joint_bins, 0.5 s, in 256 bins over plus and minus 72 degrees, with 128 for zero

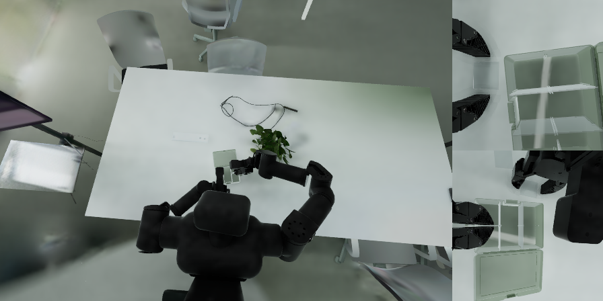R joints -62 -42 100 -103 -22 34 34, 333 -59 97, -8 40 -91, 98 20 0, 2. L joints -2 17 -44 -96 93 39 79, 204 31 19, 0 -1 -100, 10 -99 1, 63. Camera 67 -8 1360, 31 2 -95, 7 -100 0

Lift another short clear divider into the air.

129 130 128 130 128 128 127 0 127 128 127 131 127 127 125 156
